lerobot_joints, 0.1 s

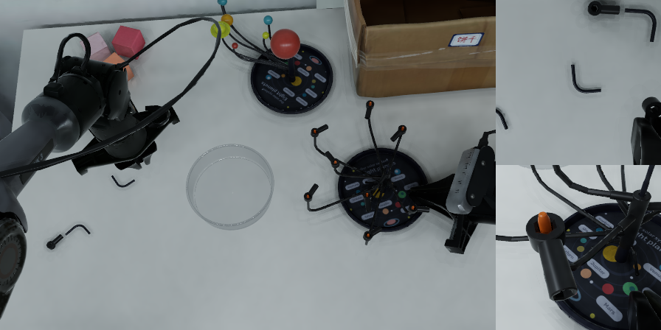R joints -6 130 -48 -84 -58 14, 355 -159 16, 31 79 -52, 93 -36 -1, 0. L joints -11 117 -79 3 52 -44, 398 224 69, 7 2 -100, 51 -86 2, 6. Camera 20 -23 884, 40 11 -91, 2 -99 -11
{"right_j1.pos": -6.3, "right_j2.pos": 129.9, "right_j3.pos": -48.0, "right_j4.pos": -83.5, "right_j5.pos": -57.6, "right_j6.pos": 13.8, "right_grip.pos": 0, "left_j1.pos": -10.7, "left_j2.pos": 116.8, "left_j3.pos": -79.1, "left_j4.pos": 2.7, "left_j5.pos": 51.7, "left_j6.pos": -44.1, "left_grip.pos": 6}

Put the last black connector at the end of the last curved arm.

{"right_j1.pos": -6.3, "right_j2.pos": 129.5, "right_j3.pos": -47.7, "right_j4.pos": -84.3, "right_j5.pos": -55.9, "right_j6.pos": 14.5, "right_grip.pos": 0, "left_j1.pos": -4.4, "left_j2.pos": 120.7, "left_j3.pos": -82.5, "left_j4.pos": 1.4, "left_j5.pos": 52.6, "left_j6.pos": -40.3, "left_grip.pos": 0}
